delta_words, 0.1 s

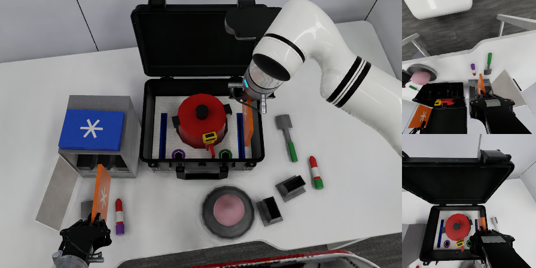R 99 635 379, 0 94 34, 100 0 1, 8. L -208 696 137, 0 70 71, -100 0 0, 8. Camera 827, 0 91 42, 100 0 0

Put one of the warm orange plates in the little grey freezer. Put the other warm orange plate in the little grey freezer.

R right 0 close 8 L right 3 down 5 away 7 cw 1 close 8
